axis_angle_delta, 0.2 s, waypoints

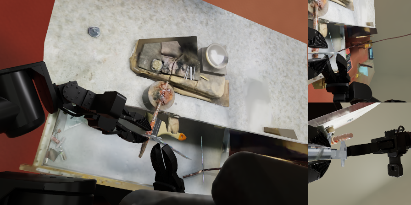R 145 -48 68, 83 46 32, -7 -49 87, 24. L 179 23 101, -19 -92 -34, -98 20 0, 19. Camera 112 236 722, 23 -34 -91, 13 -92 37

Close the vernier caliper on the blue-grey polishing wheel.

right position: 0.0 0.4 -0.2; rotation: 0.29 -0.49 -0.82 0.1; gripper: 0.0
left position: -0.1 -0.8 -0.2; rotation: -0.08 -0.14 0.99 0.6; gripper: 1.5
